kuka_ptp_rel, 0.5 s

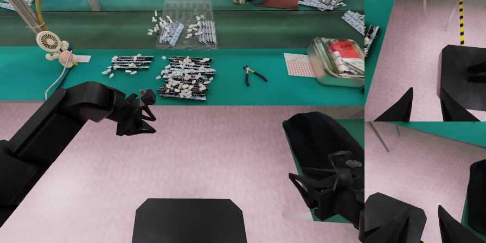R joints 44 25 -16 -135 -29 13 47, 306 -262 125, 67 24 -71, 34 -94 0, 38. L joints 20 -36 -29 102 56 -52 -68, 447 122 128, 6 -63 -77, -100 -9 0, 38. Torso joints 59. Base. Camera 217 26 544, 50 1 -87, 1 -100 -1

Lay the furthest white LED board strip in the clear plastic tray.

R: GRIP(38.5)
L: GRIP(37.9)
SET_base({forward 24.9, left -0.1, turn_left 0.00})
